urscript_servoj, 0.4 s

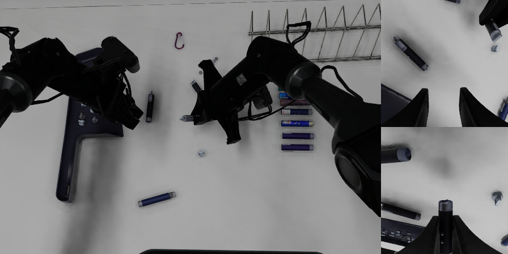R joints 29 134 -100 39 54 74, 386 38 60, -6 56 -83, -93 -33 -16, 12. L joints -8 108 -73 -29 53 54, 376 164 115, 12 -39 -91, -72 -66 19, 29. Camera 0 -18 863, 41 8 -91, 3 -100 -8
servoj([0.5069, 2.3390, -1.7538, 0.6847, 0.9445, 1.2999]) # right
rq_move(225) # right
servoj([-0.1381, 1.8912, -1.2797, -0.5080, 0.9233, 0.9371]) # left
rq_move(182) # left

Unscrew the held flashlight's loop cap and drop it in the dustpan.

servoj([0.5050, 2.3308, -1.7062, 0.8103, 0.9735, 1.4612]) # right
rq_move(255) # right
servoj([-0.2281, 1.9061, -1.2370, -0.7468, 0.8954, 1.5653]) # left
rq_move(179) # left
